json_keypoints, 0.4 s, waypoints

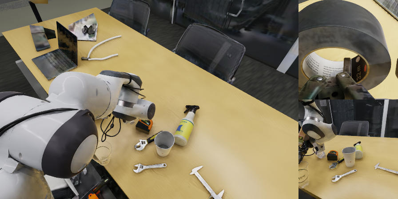R 397 426 100, -25 89 -37, 75 42 50, 52. Camera 182 -212 805, 43 51 -75, 76 -65 0
{"arm": {"points": [427.3, 319.4, 144.7, 369.7, 411.1, 81.7, 424.0, 441.6, 117.7]}}

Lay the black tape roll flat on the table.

{"arm": {"points": [426.3, 346.9, 131.9, 368.5, 439.1, 69.8, 422.7, 469.4, 105.9]}}
